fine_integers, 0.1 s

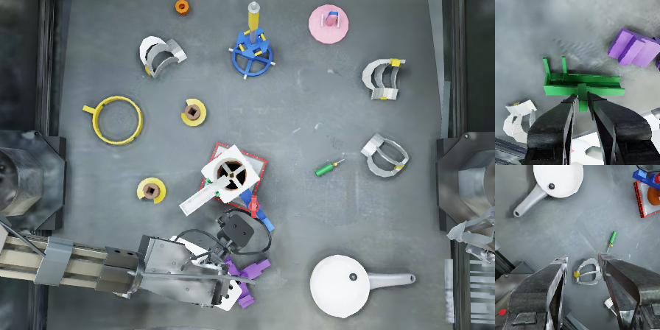R -79 -291 245, -18 41 -89, 58 78 24, 30. L -168 109 48, -13 22 -97, -64 -77 -9, 8. Camera -4 6 721, 6 0 -100, 0 -100 0
-7852,-29112,24530,-8095,-26789,-5020,2979,-16785,10875,4751,-27873,9900,2968,818

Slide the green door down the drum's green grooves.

-7872,-29105,24540,-8121,-26772,-5020,3014,-17690,11405,6227,-27892,10277,3255,0
